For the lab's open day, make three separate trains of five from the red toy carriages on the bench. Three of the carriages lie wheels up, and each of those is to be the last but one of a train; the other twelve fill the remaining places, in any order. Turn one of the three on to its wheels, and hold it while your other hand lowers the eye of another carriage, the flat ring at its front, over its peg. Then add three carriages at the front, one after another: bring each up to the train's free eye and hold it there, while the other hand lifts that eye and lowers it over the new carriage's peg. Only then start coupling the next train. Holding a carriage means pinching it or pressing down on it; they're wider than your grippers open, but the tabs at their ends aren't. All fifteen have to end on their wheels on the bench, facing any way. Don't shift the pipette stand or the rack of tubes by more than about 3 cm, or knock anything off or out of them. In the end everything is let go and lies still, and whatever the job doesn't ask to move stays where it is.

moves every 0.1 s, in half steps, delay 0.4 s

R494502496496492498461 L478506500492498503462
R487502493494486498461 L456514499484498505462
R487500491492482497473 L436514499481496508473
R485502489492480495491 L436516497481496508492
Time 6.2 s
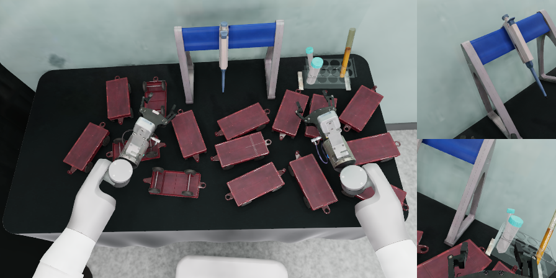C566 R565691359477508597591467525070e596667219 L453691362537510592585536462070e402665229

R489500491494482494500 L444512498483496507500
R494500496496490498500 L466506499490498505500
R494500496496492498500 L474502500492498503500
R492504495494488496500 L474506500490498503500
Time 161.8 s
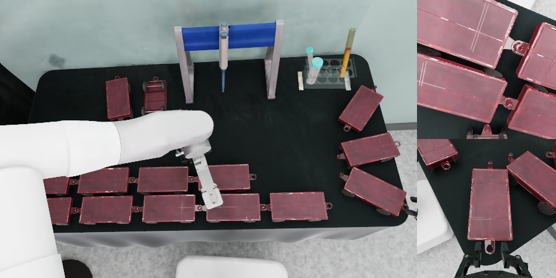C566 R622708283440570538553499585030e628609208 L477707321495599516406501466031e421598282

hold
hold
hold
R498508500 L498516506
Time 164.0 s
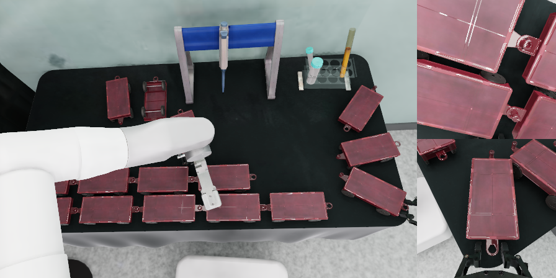C566 R621715283440571538553500585030e628613211 L477715323494598517405500468031e422605283

hold
R500500500500500502469 L500500500500500498469
R500500500500500502469 L500500500500500498469
R500502500498500500481 L500500500500500500481
R500500500498500500483 L502500500500500500484
R500500500500500500483 L502500500500500500484
R500500500500500500483 L502500500500500500484
R499498492 L504488502500508500490
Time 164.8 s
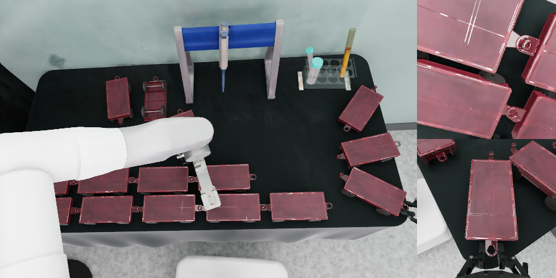C566 R621715283440570538553500585018e628613212 L477715323495598517405501468017e421605283

R499494484 L506476504500516500490
R500478476 L506480506502524500490
R500462474 L505492508502528500490
R491442493 L502498504500528502490
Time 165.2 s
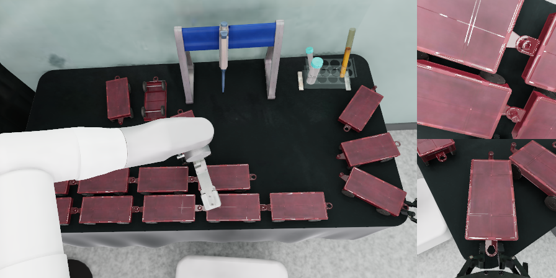C566 R621715283440570538553500585018e628613211 L477715322495598517405500469017e422605283

R481430512502496500490 L504498506500528502490
R478434522504494500490 L507498508502524500490
R464462531504494500490 L505498508502522500490e494506498
R447482538502492502490 L504498506500524500490e494508498
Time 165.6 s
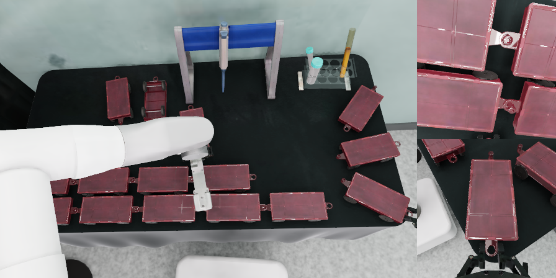C566 R621711278440571537553501585018e628609207 L479713323498598517401500487017e421602283

R435490543502488502490 L504500504500522500490
R435492545504488502490 L504500506500522500490
R435492545504488502490 L504500506500524500490
R437492543502488502490 L505498508502524502490
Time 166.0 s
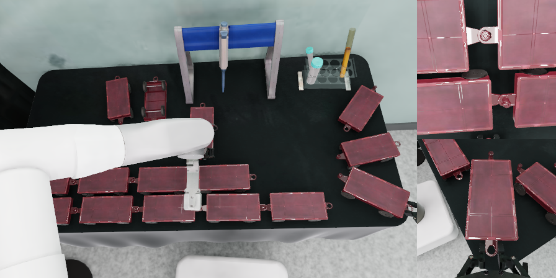C566 R615702281439571534550501587018e628605203 L480712323501598518400500506017e422602283

R435490545502486502490 L505498508500524502490
R435492545502484500490 L506498506500526500490e498506500
R443492539504486500490 L505498508502522500490e494508498
R445490538504484502490 L506500504500526500490
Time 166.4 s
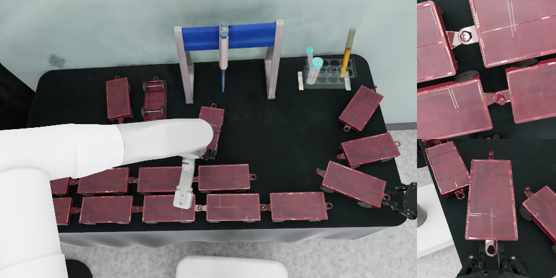C566 R603702288436571529543501590018e628608207 L482713324505598517403500523017e422602283

R443492539502480502490 L506498506500532500490
R439492543502478502490 L509498507500536500490
R445492540502476502490 L509498509500536502490
R451492536502476502490 L509498509502534502490
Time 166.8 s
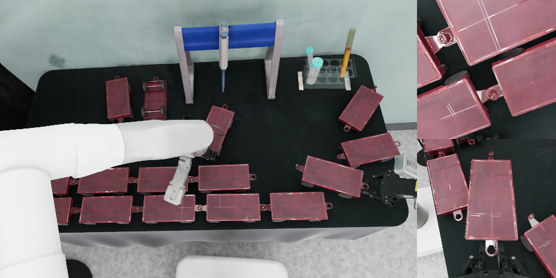C566 R591702295434571523533501594018e627613214 L483713325507598517409500541017e422602283

R455494536504476500490 L509498509502536500490e502506500
R468504527504482500490 L509500507500536500490e502508500
R479514518502488502490 L508500505500534500490
R489522509500492502490 L508500505500534500490
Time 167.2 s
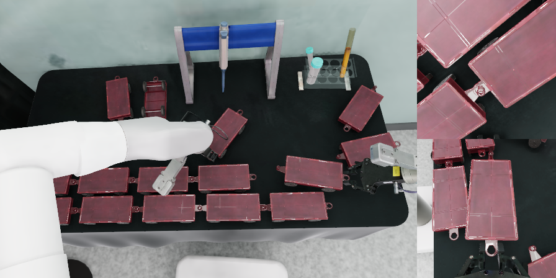C566 R580702302431571511517501599018e625618224 L486713325511598514423500564017e423602283

R486526505500492500490 L509498507500536502490
R488524503500494500490 L509498511502536502490
R490520503500494502490 L511496509502536500490e512500503
R494518502 L509498509502536500490e508504501
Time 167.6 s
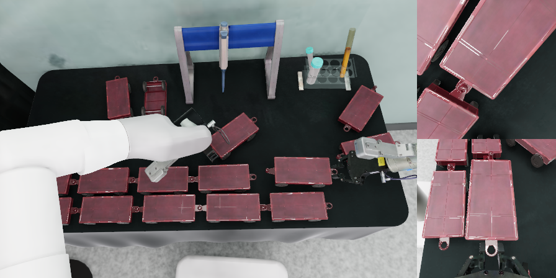C566 R574704306430571504505499600018e622622232 L488713326515598510443500582017e425602284

R496516502 L511500507500534498490
R496514502 L511500507500534500490
R496514500 L509498509502536502490
R498508500 L505496510502520502490e502508502
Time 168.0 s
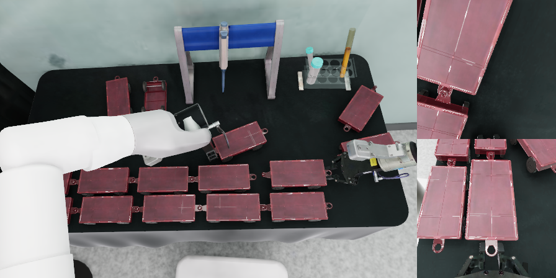C566 R572709307430571501501500600018e620625236 L490713327516598506467499595017e428601284

R498508500 L503502508502512500490e494518500
R498510502 L506510502500514498490
R498508502 L502508502500510500490
R498506502 L500510504
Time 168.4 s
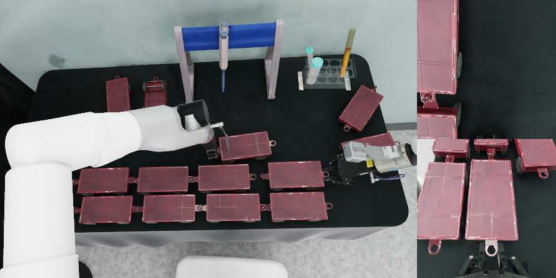C566 R571712307429571501501500600018e619626237 L492713328517598502491499600017e432601285

R498508502 L500512504500504500490e494520500
R498506500e499492508 L500510500e492520499
Re500490506 L502504500
hold
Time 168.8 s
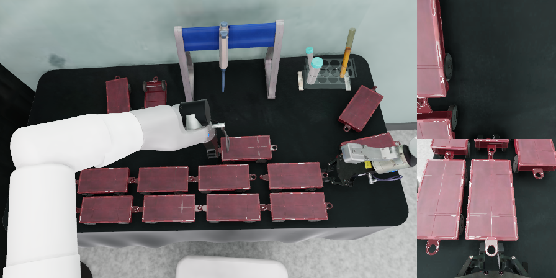C566 R571714307430571501501500600018e619627238 L493714328518598501499499600017e432603285

L496502502
L496500502
L496500502
L496500502
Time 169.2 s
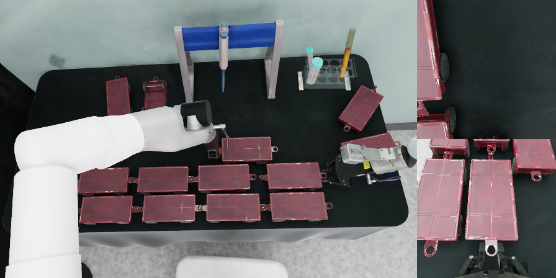C566 R571715307429571501501500600018e618627239 L493715328518598501501499600017e432606285

L496500502
hold
hold
hold
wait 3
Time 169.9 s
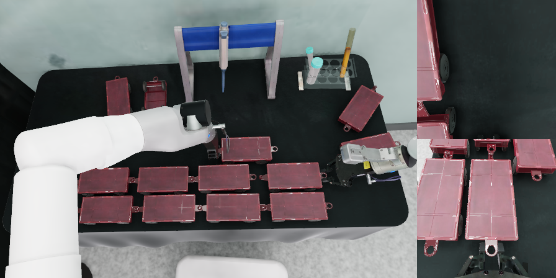C566 R571715307429571501501500600018e618627239 L493715328518598501501499600017e432606285

hold
L500500500500500500516
L500500500500500500516
L500500500500500500513
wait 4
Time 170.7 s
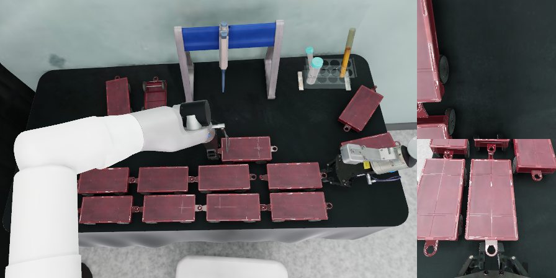C566 R571715307429571501501500600018e618627239 L493716328518598501501499600030e431606285

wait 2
L498478498
L494454498
L496446498500488500500
L502452496500478502500
L509474489498470502500
L515490489498464502500
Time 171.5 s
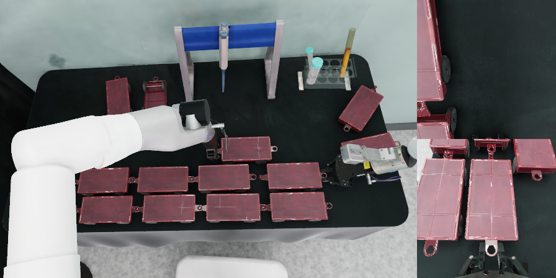C566 R571715307429571501501500600018e618627239 L492713328517598501501499600031e431604285

L517500485496464502500
L519502482494464502500
L519502484494464502500
L519502486494464502500
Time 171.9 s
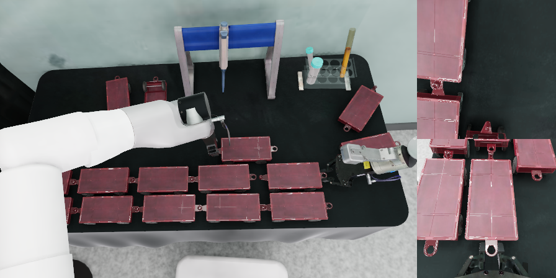C566 R571715307429571501501500600018e618627239 L492705328515599504482499598031e428601284

L519500486494464500500e514506503
L519502486494464500500e520490504
L514498495498464504500
L515500493496464502500
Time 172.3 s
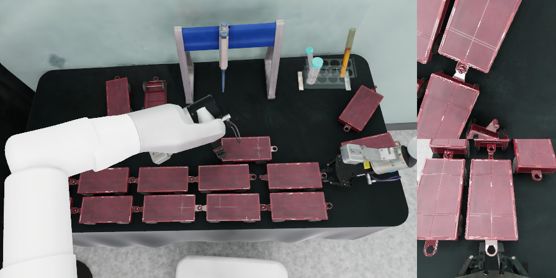C566 R571715307429571501501500600018e618627239 L494705326511599505456500590031e428606285

L519500488496464500500
L517500491496464502500e526480504
L515500491496464502500e528478504
L514498495496464502500
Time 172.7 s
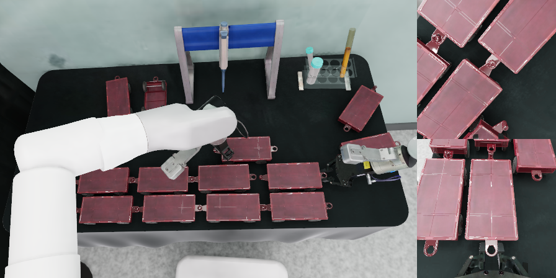C566 R571715307429571501501500600018e618627239 L497705323508600503432503574031e431607285

L513500493496464500500
L515500493496464500500
L515500489494464500500
L515500489494464500500
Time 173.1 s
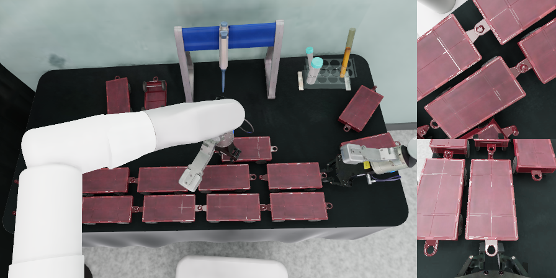C566 R571715307429571501501500600018e618627239 L500705321507600501415505552031e435605286

L517502491496464498500
L519502488496464498500
L517500487494462498500
L519500484494464498500
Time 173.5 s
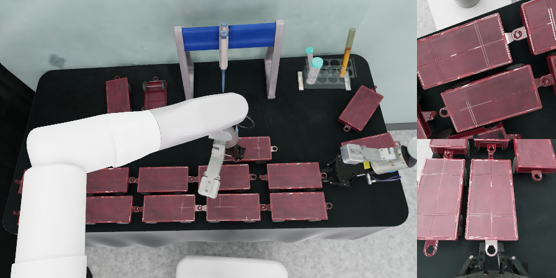C566 R571715307429571501501500600018e618627239 L503705319506600499404506527031e436605286

L517500487496464496500
L519500484496464496500
L515500485494464496500
L515500485494462496500
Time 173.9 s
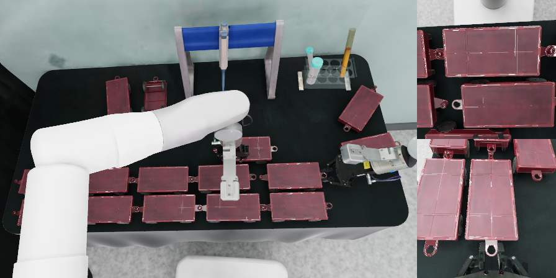C566 R571715307429571501501500600018e618627239 L506705318508600498400508499031e437606286

L515502487496462496500
L515502487496464496500
L515500487496464494500
L515500487496462494500
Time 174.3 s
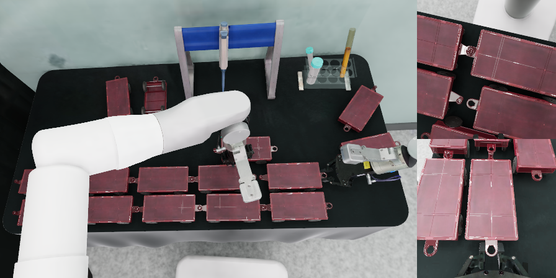C566 R571715307429571501501500600018e618627239 L509705315511599497405510471031e436607286

L515500485496462494500
L515500485496464494500
L515500487498464494500
L515500487498462494500
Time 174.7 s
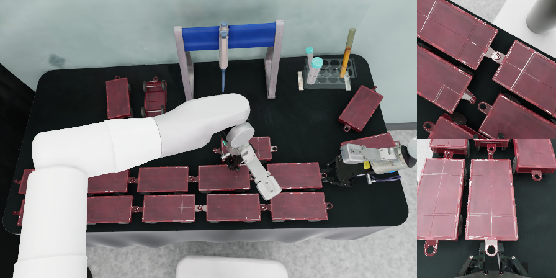C566 R571715307429571501501500600018e618627239 L512705314514599498417511446031e435609286

L517500485498462494500
L517500485498464494500
L515500483498464494500
L515502485498464494500
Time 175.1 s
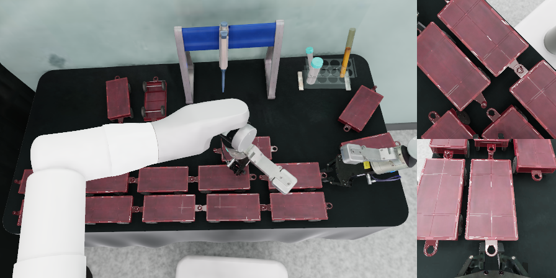C566 R571715307429571501501500600018e618627239 L514705312518598501435513425031e433612285

L515502485498464494500
L515500483498462494500
L515500483500462494500
L517502483499464492500
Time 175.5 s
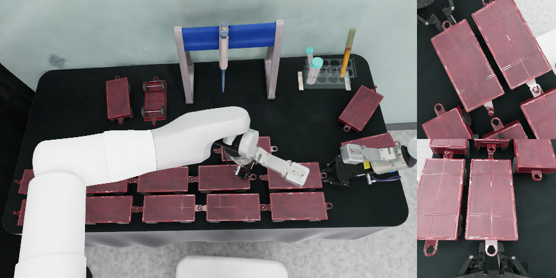C566 R571715307429571501501500600018e618627239 L517705310521598506459515410031e431617284

L511502485498480494500e500524494
L507508487496488496500e502510498
L502510498500488500500
L506516494500486500500
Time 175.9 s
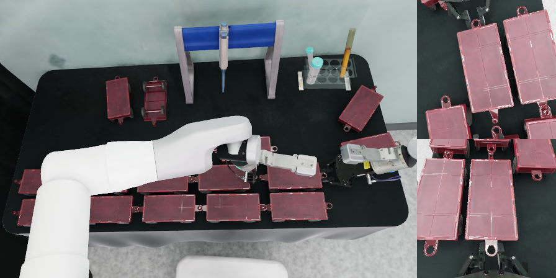C566 R571715307429571501501500600018e618627239 L520704309522597513486517402031e430625283

L507512491500492498500
L505506492
L502500494e502494502
Le502492504
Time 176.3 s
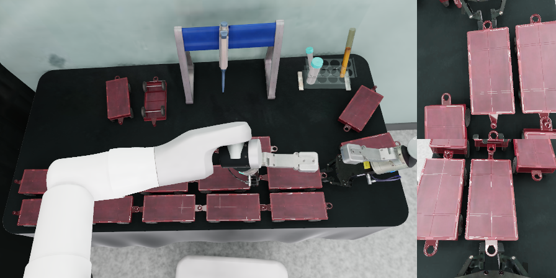C566 R571715307429571501501500600018e618627239 L521706308522596516498517401031e430630281

hold
hold
hold
L498512500
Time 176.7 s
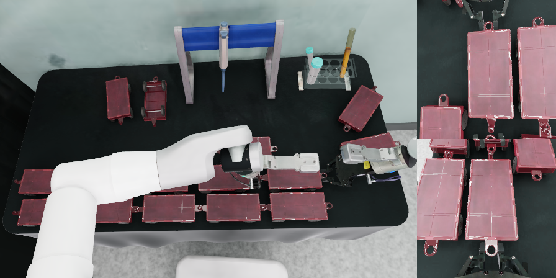C566 R571715307429571501501500600018e618627239 L522707307523596516500516401031e430632280

L496520498
L494524498
L494520500
L496516502e502486506
L494516502e503482508
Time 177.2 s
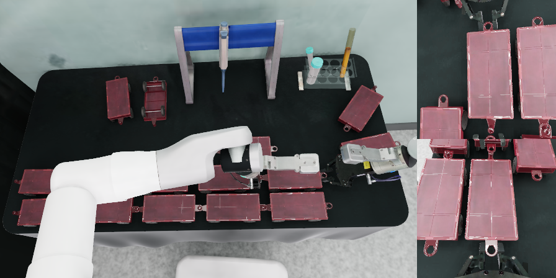C566 R571715307429571501501500600018e618627239 L522708306523596516500516401031e430632280

L494514506
L496514502
L498510500
L500506500
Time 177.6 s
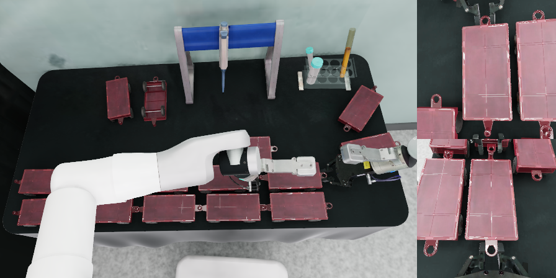C566 R571715307429571501501500600018e618627239 L521712306523596515500516401031e430632280

Le504488506
Le504488506
hold
hold
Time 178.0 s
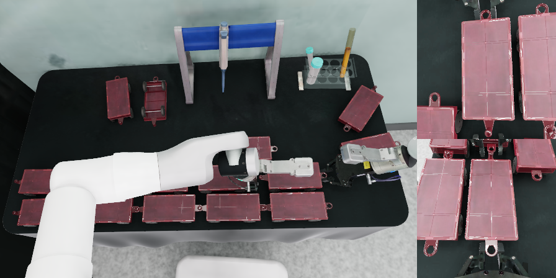C566 R571715307429571501501500600018e618627239 L520714306523596515500516401031e430631281

hold
hold
hold
hold
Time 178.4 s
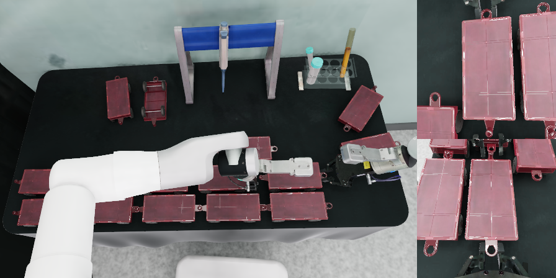C566 R571715307429571501501500600018e618627239 L520714307523596516500516401031e430630281

hold
hold
L500500500500500500470
L500500500500500500470
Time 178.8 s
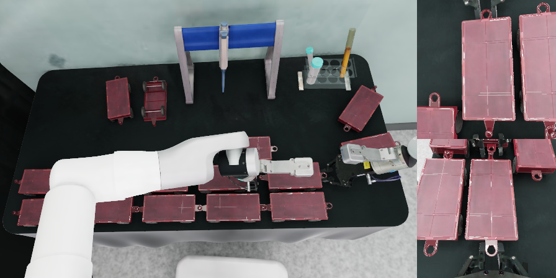C566 R571715307429571501501500600018e618627239 L520714306523596516500516401031e430630281

L500500500500500500481
L500500500500500500483
L500500500500500500483
L500500500500500500483
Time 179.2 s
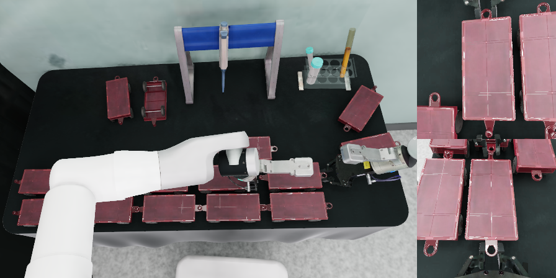C566 R571715307429571501501500600018e618627239 L520714306523596516500516401019e430630281

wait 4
L500488498500500494490
L500478498499502488490
L500474498499502488490
L502474500499502490490
L512482499500502494490e498478506
L514492501e511478509
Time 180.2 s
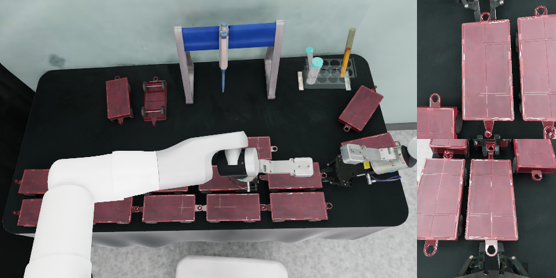C566 R571715307429571501501500600018e618627239 L520713306526595515500516401018e429630281

L516496503
L510498499
L510500499
L512502499e515486507
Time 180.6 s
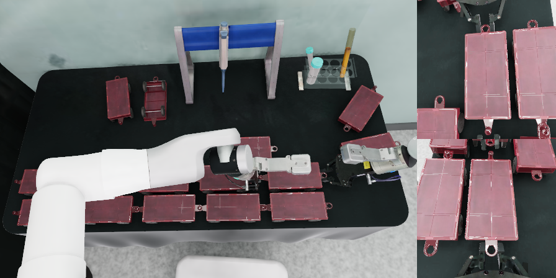C566 R571715307429571501501500600018e618627239 L522709306531594514500515401018e426627281

L514502499e517482509
L506502504
L502504502
L500504500
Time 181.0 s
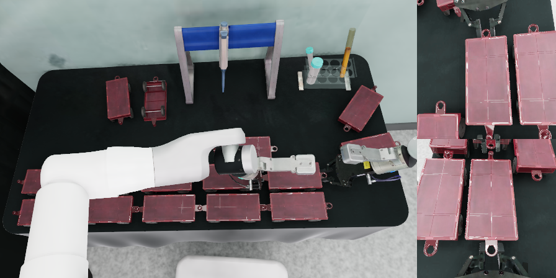C566 R571715307429571501501500600018e618627239 L524709306531594514499515401018e429626282

hold
hold
hold
L500506500
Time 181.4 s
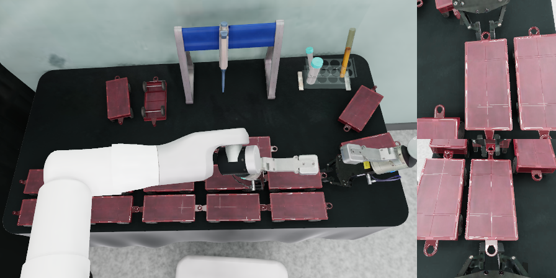C566 R571715307429571501501500600018e618627239 L525710306531594515499516401018e431624283

L500512500
L500514500
L498514500
L498514500e506490504
L498516500e506488504
L498510500
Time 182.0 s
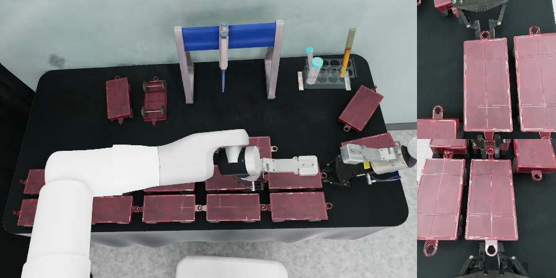C566 R571715307429571501501500600018e618627239 L526711306531594514499515401018e431625283

L498504500
hold
hold
hold
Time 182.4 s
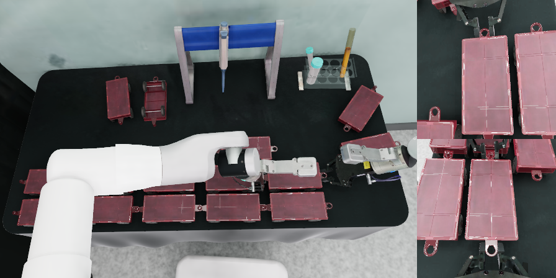C566 R571715307429571501501500600018e618627239 L526714306531594515499516401018e432624283

hold
R500500500500500500514 L500500500500500500514
R500500500500500500514 L500500500500500500514
R500500500500500500512 L500500500500500500512
hold
R504478502 L500478500
R510454501 L502456502
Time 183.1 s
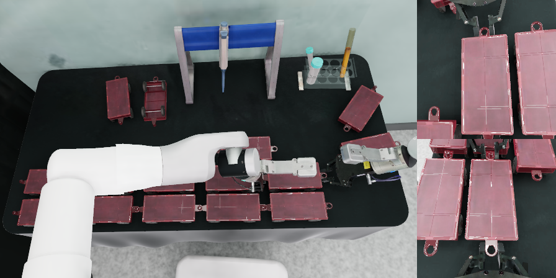C566 R571715307429571501501500600023e618626239 L526714306531594515499516401024e432624283

R515454515505500492500 L479452518500508502500
R520466523509498483500 L452460532500516504500e479424508
R512476519507496489500 L453474534502512506500e482436505
R510484519507496489500 L451488536503514508500
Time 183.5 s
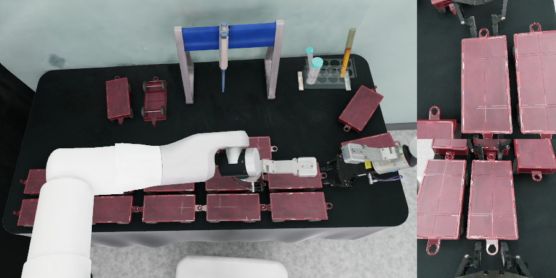C566 R571712306429571500500500600030e619625238 L526712305531594514499515401031e432622283

R511494517507496485500 L445498534501518508500
R510492519509496485500 L430500548503518508500
R511494517509496485500 L429498546503518508500
R511496517509498483500 L427500546501518508500
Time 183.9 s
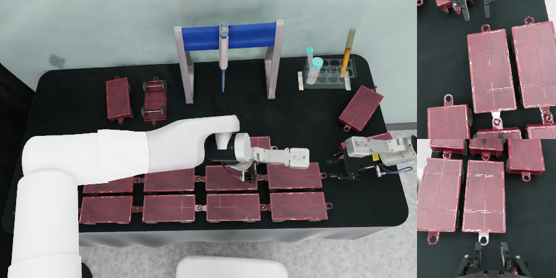C566 R575706310436577502499496600030e621622237 L519705309530595510489514402031e428611285

R509498517509496483500 L431498546501518508500
R507498515511496485500e502482504 L429500546503518508500
R507498515511496485500e502482502 L431500544503518508500
R509498511509496483500 L431500544503518508500
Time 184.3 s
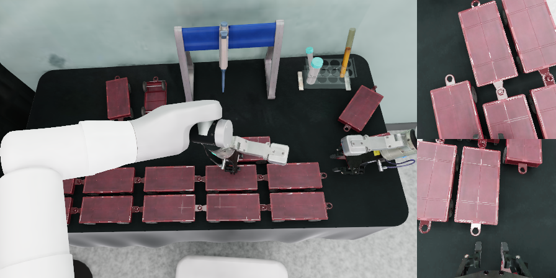C566 R578706313445583506495490599030e621620237 L507705316527596506474513404031e425605284

R507498513511496485500 L433500543503518508500
R505498510511496485500 L431500542503518508500
R507498508509496485500 L431500542503518508500e484508495
R503500508509496489500 L431500544503518508500e484512495
